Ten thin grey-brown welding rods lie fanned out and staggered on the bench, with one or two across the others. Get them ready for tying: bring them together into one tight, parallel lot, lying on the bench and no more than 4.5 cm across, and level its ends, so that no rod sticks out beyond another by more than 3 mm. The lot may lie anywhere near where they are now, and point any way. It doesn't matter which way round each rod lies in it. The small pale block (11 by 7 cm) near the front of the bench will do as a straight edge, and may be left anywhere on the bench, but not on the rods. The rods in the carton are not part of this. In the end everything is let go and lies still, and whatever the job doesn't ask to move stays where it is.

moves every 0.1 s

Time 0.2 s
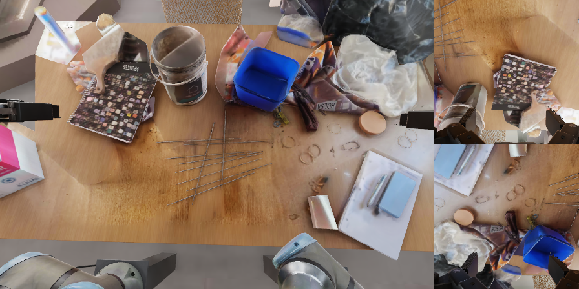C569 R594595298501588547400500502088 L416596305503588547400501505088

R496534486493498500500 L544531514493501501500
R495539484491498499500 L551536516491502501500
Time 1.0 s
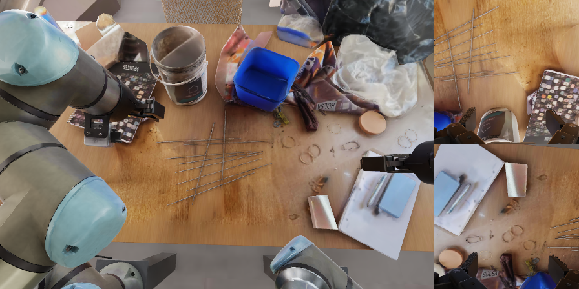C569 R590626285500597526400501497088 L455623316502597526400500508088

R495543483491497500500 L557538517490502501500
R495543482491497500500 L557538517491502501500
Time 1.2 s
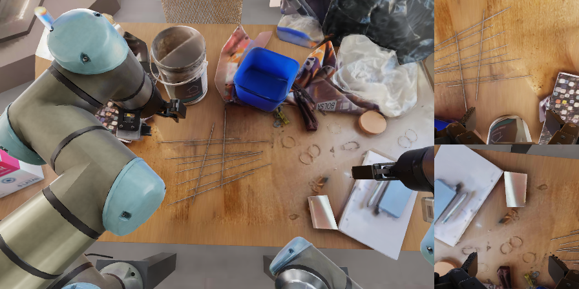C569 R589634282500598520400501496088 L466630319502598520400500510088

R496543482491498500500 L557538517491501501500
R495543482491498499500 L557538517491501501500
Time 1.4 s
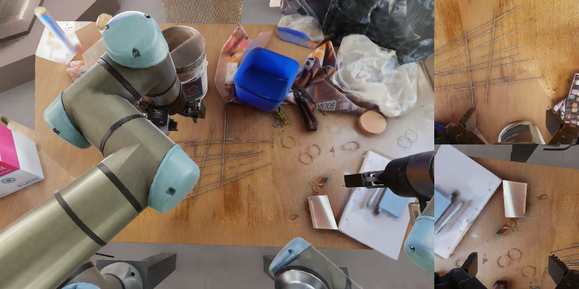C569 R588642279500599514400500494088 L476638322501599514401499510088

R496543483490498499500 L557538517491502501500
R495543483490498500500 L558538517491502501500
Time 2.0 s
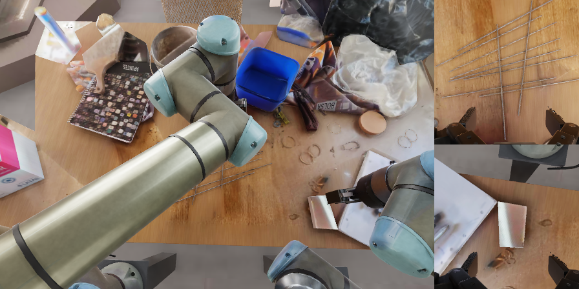C569 R586661271500600500400500491088 L501654329500600500401500513088

hold
hold
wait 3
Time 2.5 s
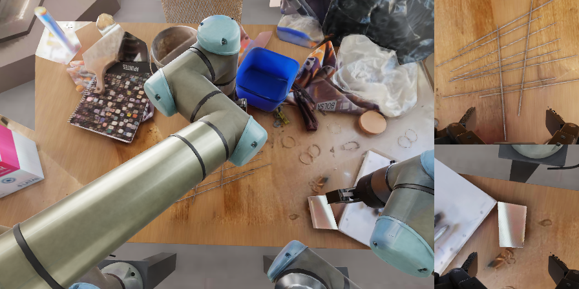C569 R586660271500600500400500491088 L501654329500600500401500513088

R500509498 L498513503500501500488
R499518497 L495526506500502500488
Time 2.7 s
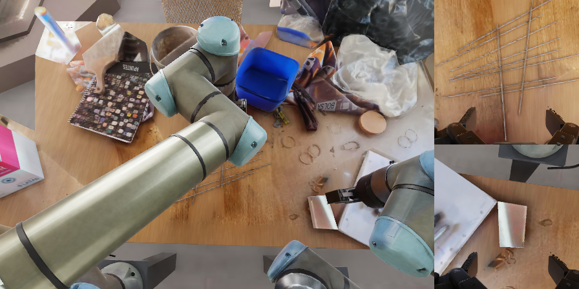C569 R586662271500600500400500491088 L501657330500600500401500514082

R498529494 L491543510500503500471
R498533493 L489549512500503500481
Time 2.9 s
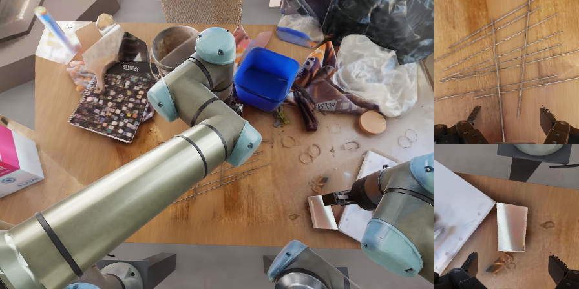C569 R586667270500600500400500491088 L499665332500600500401500516068

R498536492 L488554513500504500465
R498536492 L488553513500504501478
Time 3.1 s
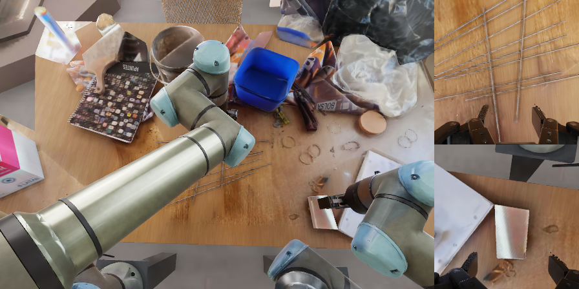C569 R586674269500600500400500491088 L497675334500600500402500519050

R498536492 L489552512500504501465
R498536492 L489551512500503500479
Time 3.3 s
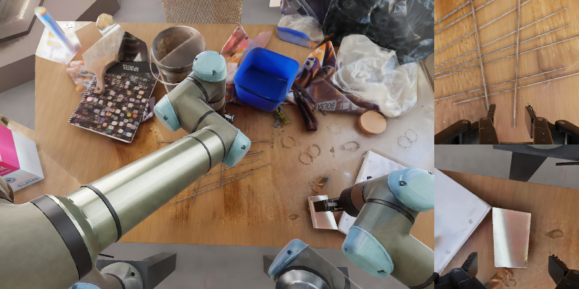C569 R585680267500600500400500491088 L495684337500600500402500521032

R498533493500501500500 L492540508500502500472
R498529493 L495529504500502500486
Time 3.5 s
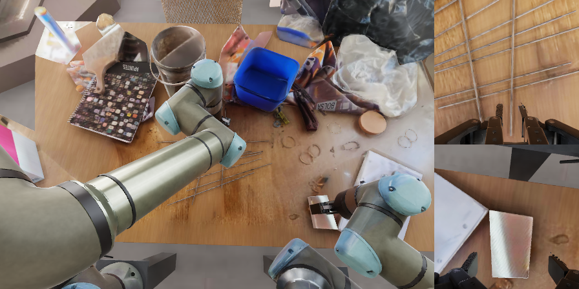C569 R585686266500600500400500492088 L494691338500600500402500522017

R499517496 L499513501500501500490
R500508498 L499506500
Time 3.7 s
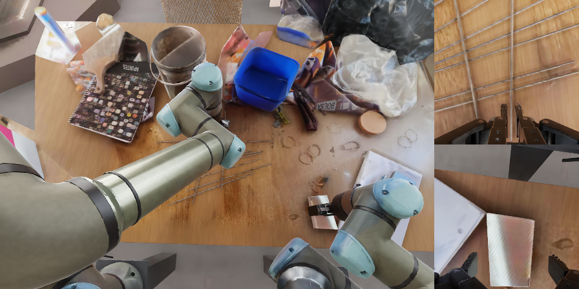C569 R585689265500600500400500492088 L493694338500600500403500523011

hold
hold
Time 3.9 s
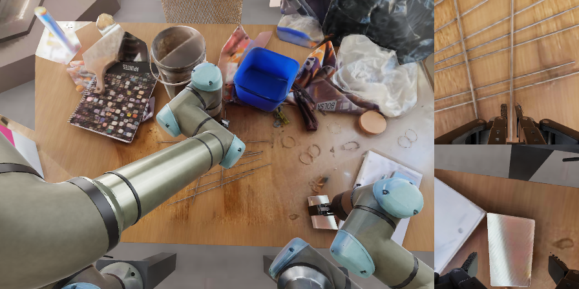C569 R585689265500600500400500492088 L493694338500600500403500523011

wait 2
R500506499 L500504500
R501511499 L500507501
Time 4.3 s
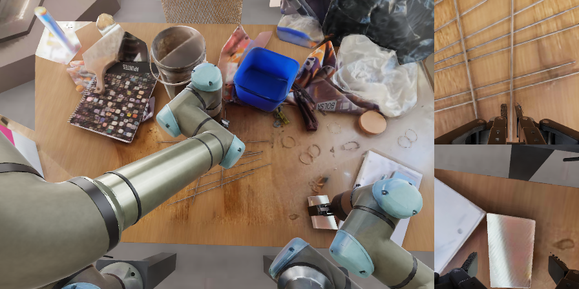C569 R585690265500600500400500492088 L493694338500600500403500523011

R501517499 L500510500
R501520500 L499510500
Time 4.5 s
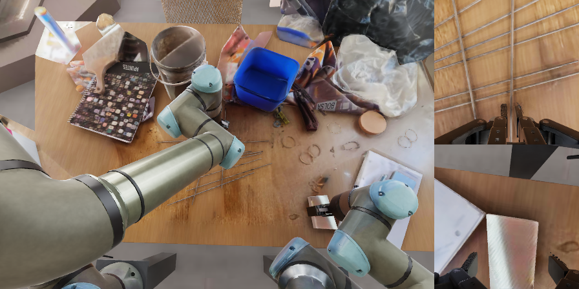C569 R585694265500600500400500492088 L493696339500600500403500523011

R500519500500500500493 L499509500
R500516500500500500493 L500506500
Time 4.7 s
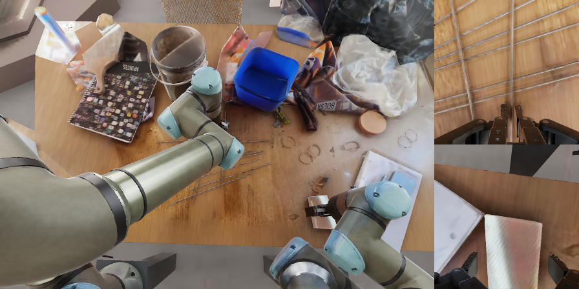C569 R585697265500600500400500492084 L493698339500600500403500523011

R500509500500500500483 L500503500500500500492
R500505500499500500490 L500501500500500500492
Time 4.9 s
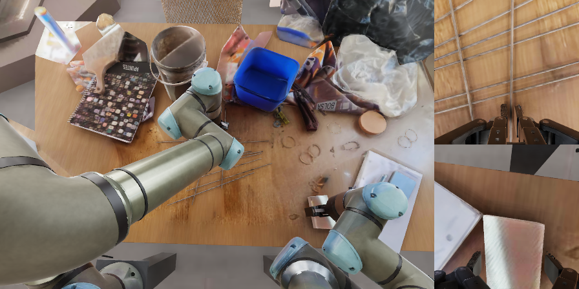C569 R585699265500600500400500492075 L493698339500600500403500523008

R500500500500500500473 L500501500500500500489
R500499500500500500483 L500500499
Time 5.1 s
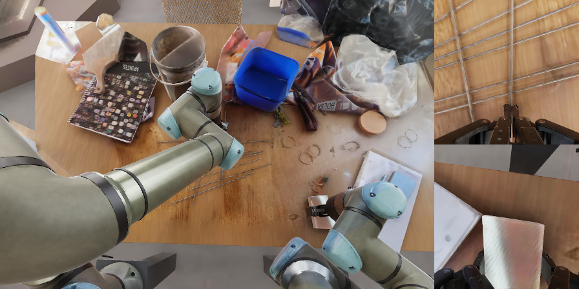C569 R585699265500600500400500492067 L493698339500600500403500523003

R500497500500500500479 L500497500
R500498500500500500483 L500493499
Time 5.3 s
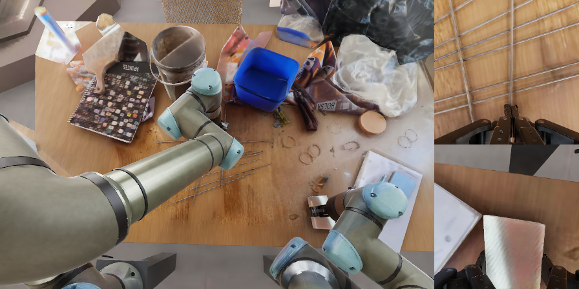C569 R585699265499600500400499492065 L493698338500600500403500523003

R501492501500500499483 L501486500
R501487501500500499483 L501480501
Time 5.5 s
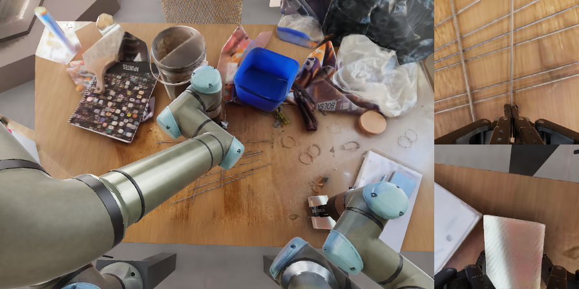C569 R585697265500600500400500492065 L493695338500600500403500523003

R501481501 L501484501
R501478501 L501490500
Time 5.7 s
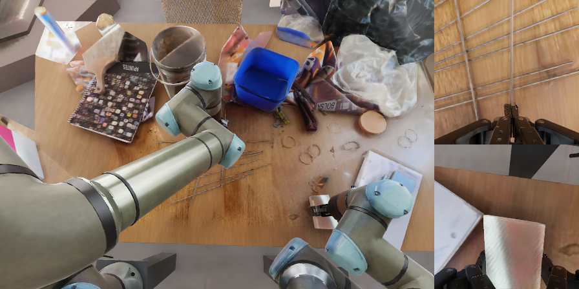C569 R585694265500600499400500492065 L493693338500600500403500523003

R501485501 L501496500
R501493500 L501497500
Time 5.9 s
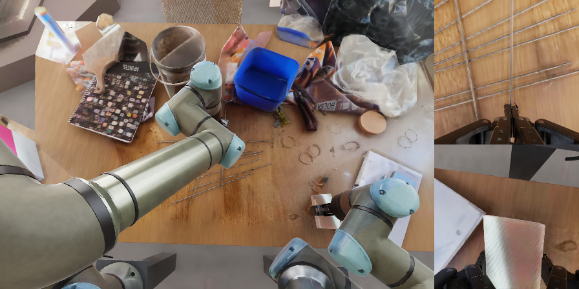C569 R585691265500600500400500492065 L493692338500600500403500523003

L501498501
L501498501
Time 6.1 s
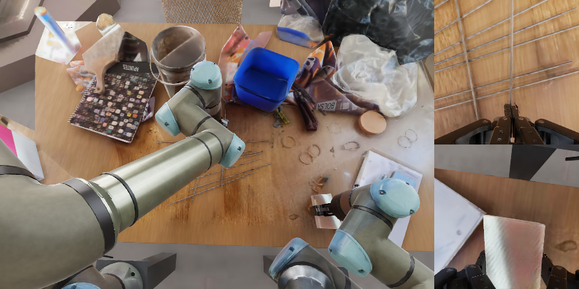C569 R585691265500600500400500492065 L493692338500600500403500523003

hold
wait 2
L510500485500509500497
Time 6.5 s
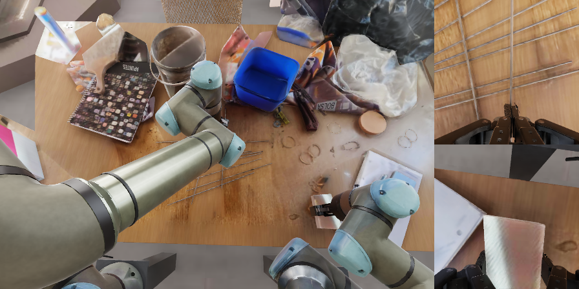C569 R585691265500600500400500492065 L494692338500600500403500524003

L519500471500517500497
L531501452500528500497
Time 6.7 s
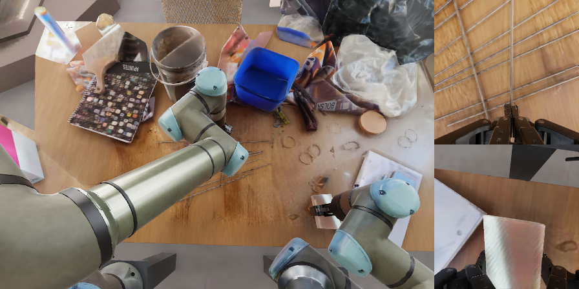C569 R585691265500600500400500492065 L498692332500600500407500536003

L536501445500532500497
L540502439500536500497
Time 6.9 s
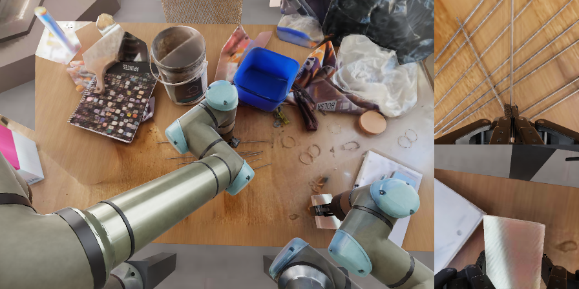C569 R585691265500600500400500492065 L504692321500600500417500555003

L539502440500536500497
L539502440500536500497
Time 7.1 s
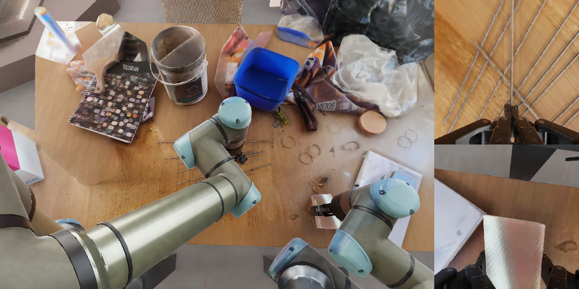C569 R585691265500600500400500492065 L512693310500600500432500573003

L539501440500535500497
L533503449500530500497
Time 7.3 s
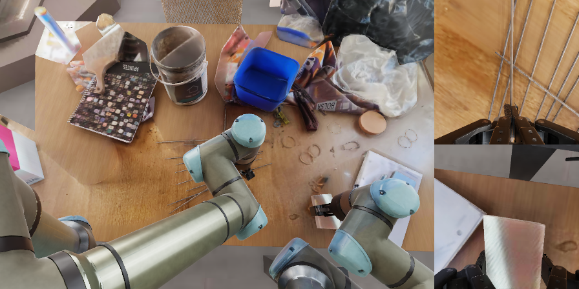C569 R585691265500600500400500492065 L518693299500600500449500586003

L527506458500524500497
L514510477500513500497
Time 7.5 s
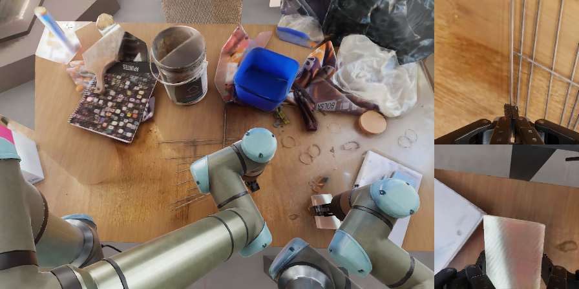C569 R585691265500600500400500492065 L523694292500600500462500592003

L506512489500506500497
L500511499500501500514
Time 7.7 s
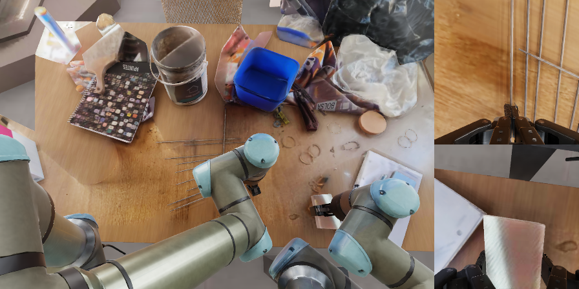C569 R585691265500600500400500492065 L524696291500600500464500593003

L500508499
L500501499500500500511
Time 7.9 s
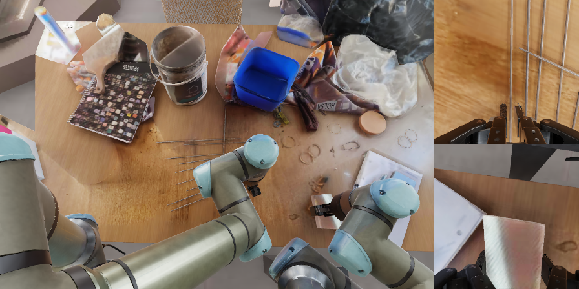C569 R585691265500600500400500492065 L524697291500600500464500593015

L499497499
L497489506500496501500
